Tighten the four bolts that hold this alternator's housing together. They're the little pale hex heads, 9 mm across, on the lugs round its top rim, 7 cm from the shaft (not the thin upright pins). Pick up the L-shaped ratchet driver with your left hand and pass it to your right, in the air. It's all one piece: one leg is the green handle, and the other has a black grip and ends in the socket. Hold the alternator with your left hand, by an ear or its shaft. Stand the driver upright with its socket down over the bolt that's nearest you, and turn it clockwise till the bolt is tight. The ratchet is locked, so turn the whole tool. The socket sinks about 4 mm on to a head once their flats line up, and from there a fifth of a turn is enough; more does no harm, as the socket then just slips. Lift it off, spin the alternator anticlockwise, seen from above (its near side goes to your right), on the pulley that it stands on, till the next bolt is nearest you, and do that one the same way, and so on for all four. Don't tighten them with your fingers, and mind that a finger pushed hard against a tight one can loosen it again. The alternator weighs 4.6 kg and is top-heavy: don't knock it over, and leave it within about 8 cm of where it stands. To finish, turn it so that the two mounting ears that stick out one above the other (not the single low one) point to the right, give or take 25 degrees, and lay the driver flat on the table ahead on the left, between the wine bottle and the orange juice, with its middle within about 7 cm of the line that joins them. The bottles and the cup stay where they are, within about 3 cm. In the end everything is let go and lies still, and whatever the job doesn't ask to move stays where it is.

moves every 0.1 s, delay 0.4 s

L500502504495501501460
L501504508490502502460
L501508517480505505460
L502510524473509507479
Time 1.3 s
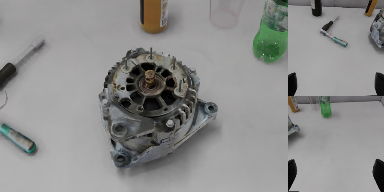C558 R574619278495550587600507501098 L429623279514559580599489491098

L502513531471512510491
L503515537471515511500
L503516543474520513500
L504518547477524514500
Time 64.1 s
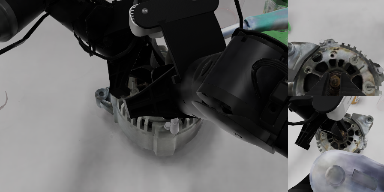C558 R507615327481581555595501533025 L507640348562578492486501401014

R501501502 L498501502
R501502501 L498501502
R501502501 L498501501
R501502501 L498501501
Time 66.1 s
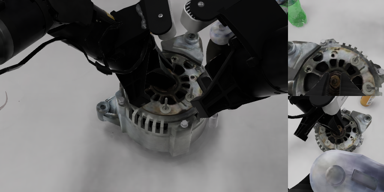C558 R520612326464584541575500566025 L509640348562578511518500402014

R501496494501496504490 L474501511498463499490
R496496495500497503490 L473501508498465500490
R495496495500498503490 L472501506497466500490
R495496495 L472501505496464500490
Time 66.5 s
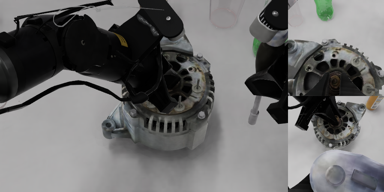C558 R533612326453581535560499580025 L509640348553577535554501416014

R495496495 L471502503496462501490
R496496496 L470501502495458501490
R498498497 L470501500495455500490
R499499498 L471502498495454499490
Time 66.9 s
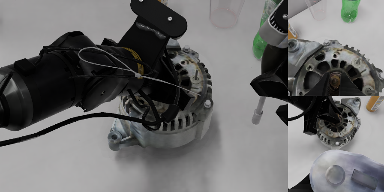C558 R533612326452580535558499581025 L507640349541575551578500437014

L472501497496454499490
L473501495496455499490
L475501494496457499490
L477501494496465499490
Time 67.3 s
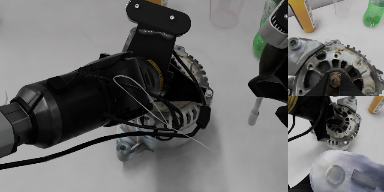C558 R532611325450579535557500582025 L505640349523576561594500466013

L479501494497472499490
L481501495497481499490
L483501495497486499490
L492500498497489500527
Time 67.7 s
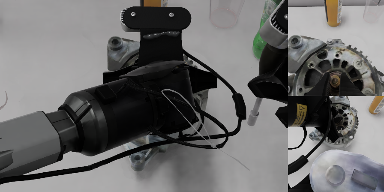C558 R532611324450579535557500582025 L503640349499576565600499502013

L500500501497489500527
L499498502498491500521
L497493506501495499500
L493493507501496499500
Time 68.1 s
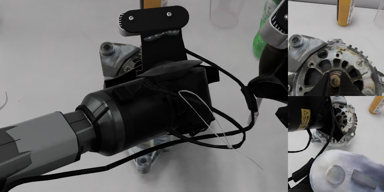C558 R532611324450579535557500582025 L502640348492577564599498514016

L492493507501496499500
L492492507501497499500
L492492508502497499500
L493493507501497499500
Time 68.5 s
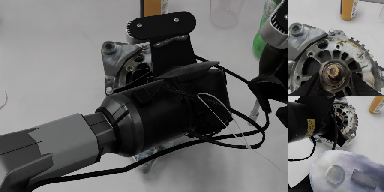C558 R532611324450579535557500582025 L504642346488579561598500520039

L493493507501497500500
L494493505
L495494503
L498495501
L500495501
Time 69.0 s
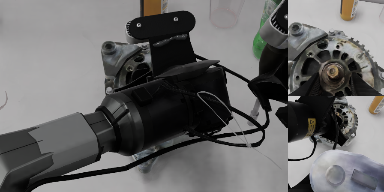C558 R532611324450579535557500582025 L504642347488579560598499522039

L500495501
L500495501
L500496501
L500497501
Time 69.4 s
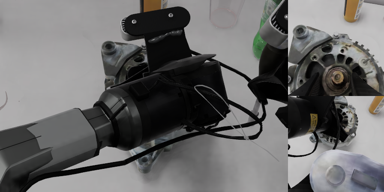C558 R532611324450579535557500582025 L502642348486579560597499524039

L500497500
L500498500
hold
hold
hold
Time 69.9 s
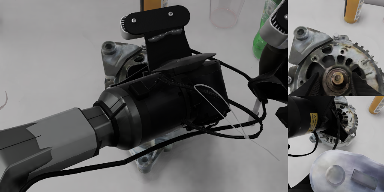C558 R532611324450579535557500582025 L502641348486579560597499524039

hold
L500501501499506499500
L498501503498512499500
L502501505495525500500
L507503506493536500500
L510504503494544500500
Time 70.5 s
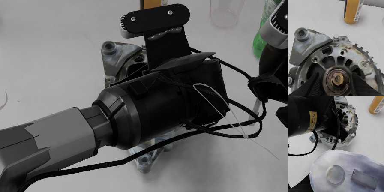C558 R532611324450579535557500582025 L502641348486578560597499523039

L510504500496547500500
L510503499500548500500
L510501499504547499500
L509500499506542496500
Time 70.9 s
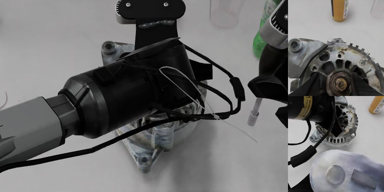C558 R532611324450579535557500582025 L501640350501582558600501497039

L508499499507537494500
L507499499506526494500
L506499500505517495500
L504499501503508496460
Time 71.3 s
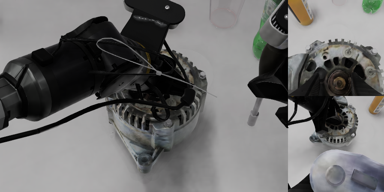C558 R532611324450579535557500582025 L503641350532583546581501442039

L502499502502503497460
L502499502501500498475
L502499501501499498486
L503499501501499498486
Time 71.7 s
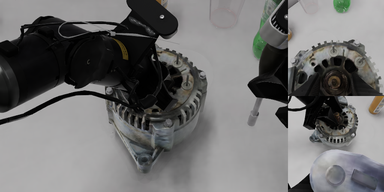C558 R532611324450579535557500582025 L504641349545580539565501424032

L502499501501499498486
L500499504501495498490
L497499506501491498490
L492499509500483498490
L486499511500476498490
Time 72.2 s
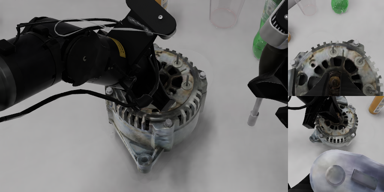C558 R532611324450579535557500582025 L504641349547579539563501423014

L487499510500478498490
L488499508500482498490
L489499508500489499490
L490499507500492499490
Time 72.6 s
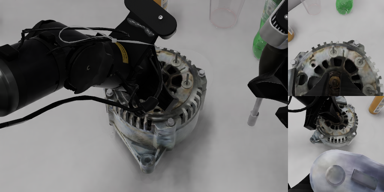C558 R532611324450579535557500582025 L504641349543579543570501429014

L497499502499494499526
L505499498499495499526
L504499498499496500520
L503499498
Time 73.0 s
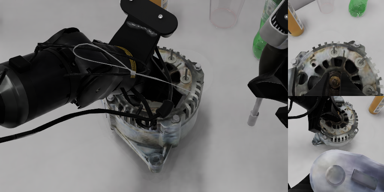C558 R532611324450579535557500582025 L503641350537578550579501439014

hold
L499501501
L499501502
L499501501
